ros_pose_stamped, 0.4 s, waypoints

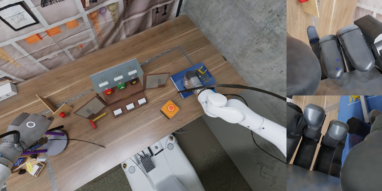R 522 -433 70, 26 -84 -47, -95 -32 3, 41, tips -53 -133 240, -50 -186 240, -11 -127 172, 11 -127 167, 23 -134 139. L 561 323 255, 26 52 -82, 89 -45 0, 41, tips -75 139 221, -75 192 222, -32 148 128, -13 151 125, 2 166 111. Camera 351 12 776, 29 -16 -94, -47 -88 0
right_pose: {position: {x: 0.5215, y: -0.4328, z: 0.0702}, orientation: {x: 0.700, y: -0.495, z: 0.410, w: 0.312}}
right_gripper: {position: 0.0411}
right_thumb: {thumb_x: -0.0526, thumb_y: -0.1334, thumb_z: 0.2402}
right_index: {index_x: -0.0501, index_y: -0.1864, index_z: 0.2401}
right_middle: {middle_x: -0.0108, middle_y: -0.1273, middle_z: 0.1725}
right_ring: {ring_x: 0.0107, ring_y: -0.1268, ring_z: 0.1668}
right_little: {little_x: 0.0229, little_y: -0.1340, little_z: 0.1394}
left_pose: {position: {x: 0.5613, y: 0.3229, z: 0.2552}, orientation: {x: -0.811, y: -0.500, z: -0.257, w: 0.159}}
left_gripper: {position: 0.0410}
left_thumb: {thumb_x: -0.0752, thumb_y: 0.1392, thumb_z: 0.2205}
left_index: {index_x: -0.0748, index_y: 0.1920, index_z: 0.2216}
left_middle: {middle_x: -0.0322, middle_y: 0.1483, middle_z: 0.1276}
left_ring: {ring_x: -0.0129, ring_y: 0.1506, ring_z: 0.1252}
left_little: {little_x: 0.0017, little_y: 0.1661, little_z: 0.1114}

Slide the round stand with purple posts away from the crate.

right_pose: {position: {x: 0.5141, y: -0.4126, z: 0.0920}, orientation: {x: 0.700, y: -0.494, z: 0.409, w: 0.313}}
right_gripper: {position: 0.0438}
left_pose: {position: {x: 0.5469, y: 0.3354, z: 0.2195}, orientation: {x: -0.831, y: -0.445, z: -0.297, w: 0.151}}
left_gripper: {position: 0.0525}
left_thumb: {thumb_x: -0.0771, thumb_y: 0.1359, thumb_z: 0.2207}
left_index: {index_x: -0.0766, index_y: 0.1964, index_z: 0.2217}
